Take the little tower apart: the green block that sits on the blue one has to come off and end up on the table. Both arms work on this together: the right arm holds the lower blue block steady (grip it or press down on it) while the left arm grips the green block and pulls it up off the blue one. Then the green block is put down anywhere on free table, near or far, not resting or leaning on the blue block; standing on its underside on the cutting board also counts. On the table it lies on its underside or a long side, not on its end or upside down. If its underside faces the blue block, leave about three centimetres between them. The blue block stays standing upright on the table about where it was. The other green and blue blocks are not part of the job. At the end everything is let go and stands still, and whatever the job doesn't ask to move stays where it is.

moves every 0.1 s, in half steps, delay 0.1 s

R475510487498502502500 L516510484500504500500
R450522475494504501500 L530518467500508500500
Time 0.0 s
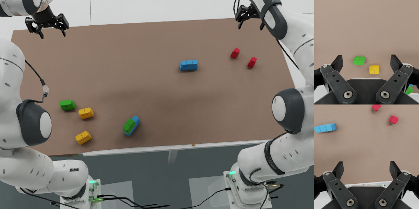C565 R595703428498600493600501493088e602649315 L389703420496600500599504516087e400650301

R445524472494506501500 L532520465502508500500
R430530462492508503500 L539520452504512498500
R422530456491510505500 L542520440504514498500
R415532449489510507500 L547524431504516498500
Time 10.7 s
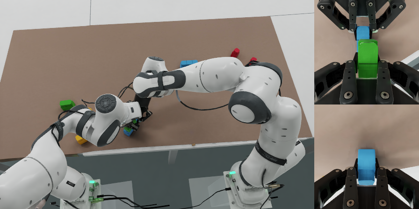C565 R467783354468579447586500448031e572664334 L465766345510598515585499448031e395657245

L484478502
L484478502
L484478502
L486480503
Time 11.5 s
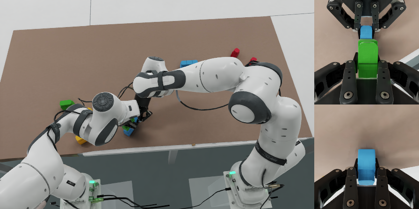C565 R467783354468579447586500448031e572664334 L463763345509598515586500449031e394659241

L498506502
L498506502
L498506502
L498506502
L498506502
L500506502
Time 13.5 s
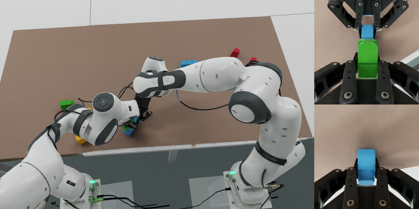C565 R467783354468579447586500448031e572664334 L462763346509598515586500449031e394659242

R500500500498498500540 L443500542
R498500502500500500540 L426502555
R498498502500500500537 L433506545
R499494506502500500524 L431510547
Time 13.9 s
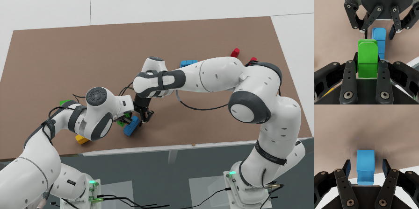C565 R468783353469579447586499448077e572665334 L454763352509598515586500450031e395658243

R501490508502500500511 L429514547
R503486508 L422516552
R505488507 L440516538
R511478513 L451538531
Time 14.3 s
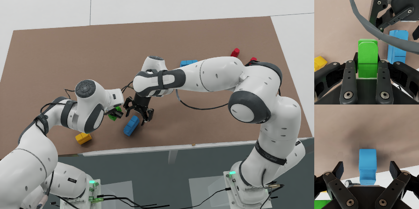C565 R467782355468578447586500448088e572665334 L443764360509598515586500450031e397656247

R516470518 L457558526
R520466520 L461564522
R529448531 L470578515
R536432540 L481584508
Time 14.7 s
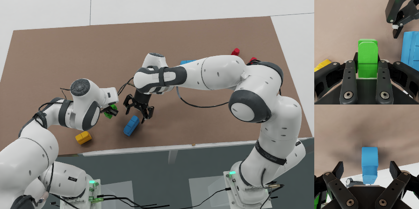C565 R468779357467577446585500448088e573664334 L439771364509598516586500450031e399654254

R535440534 L488566503
R538434536504498496500 L492558497
R542434539506498497500 L496552498
R540438536507498495500 L496540498
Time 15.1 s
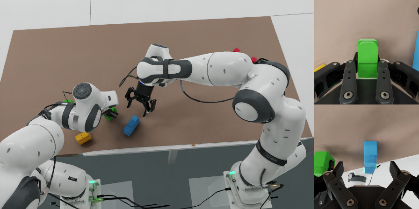C565 R471770363466576445585500448088e576662333 L438781364509598515586500450031e402651263

R540442536507498495500 L496532496
R536456526507498495500 L499520494
R528468517507498495500 L499510494
R523482508507498493500 L499504494
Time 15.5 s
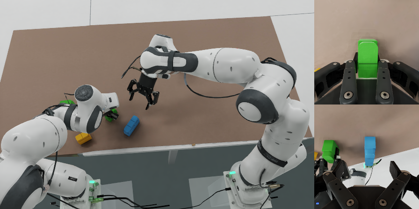C565 R474762368466576445585501448088e578661332 L438785365508599515586500449031e403650268

R520490504507498493500 L499502492
R518494502507498493500 L499500492500502500540
R518496500507498495500 L499500492500502498540
R518496500507498495500 L499498492500500498540
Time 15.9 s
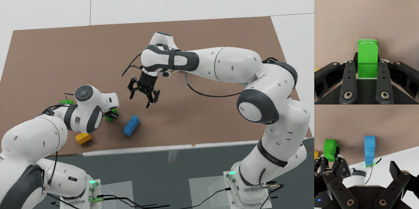C565 R474762368466577445585500448088e578660332 L438785364508599515586500449047e403650268

R518496500507498495500 L501496494500500498540e510504483
R516496500505498494500 L502482498502500500534e507506469
R512496497 L500468500502500500522
R508500497 L498444502502498500509
